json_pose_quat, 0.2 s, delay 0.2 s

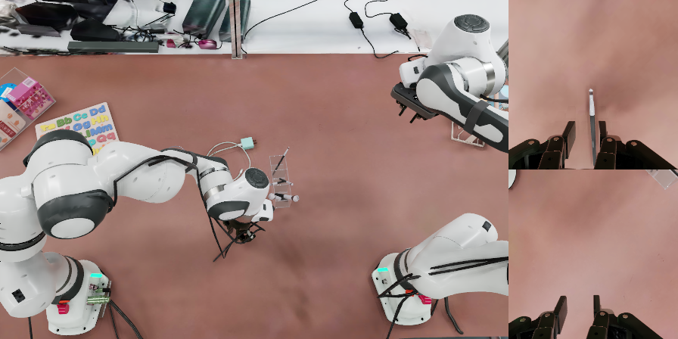R 419 -510 343, 0 0 -100, 68 73 -1, 35. L 142 28 40, -19 22 -96, -72 -69 -2, 32. Camera -167 -20 1220, 43 -2 -90, -3 -100 1
{"right": {"position": [0.419, -0.510, 0.343], "rotation": [0.001, -0.365, -0.931, 0.003], "gripper": 0.035}, "left": {"position": [0.142, 0.028, 0.040], "rotation": [0.064, -0.911, 0.385, 0.131], "gripper": 0.032}}

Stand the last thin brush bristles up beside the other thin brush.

{"right": {"position": [0.419, -0.509, 0.344], "rotation": [0.000, -0.365, -0.931, 0.002]}, "left": {"position": [0.141, 0.024, 0.019], "rotation": [0.051, -0.917, 0.374, 0.128], "gripper": 0.031}}
